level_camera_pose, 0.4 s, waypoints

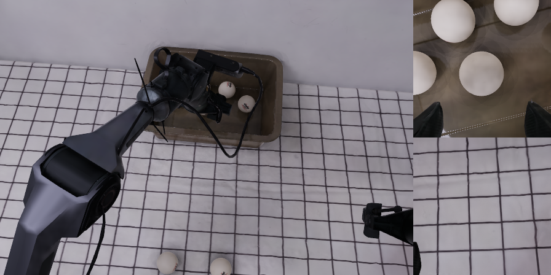R 328 672 237, 4 87 48, 100 1 -10, 100. L -9 744 515, 11 92 36, 93 3 -36, 56. Camera 815, 0 86 51, 100 0 0
R582668309504587548600501490100 L498686379511592536593503464056

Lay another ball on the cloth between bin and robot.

R582668309504587548600500490100 L498684380513591539593502464057
